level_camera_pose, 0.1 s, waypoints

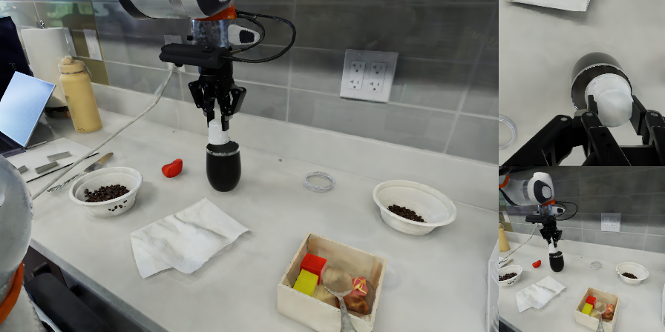R -71 252 658, 0 100 0, -87 0 50, 35. Camera 427, 0 48 88, 100 0 0
R482563414500600500413500550035

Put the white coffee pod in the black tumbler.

R484563416500600500413500550000
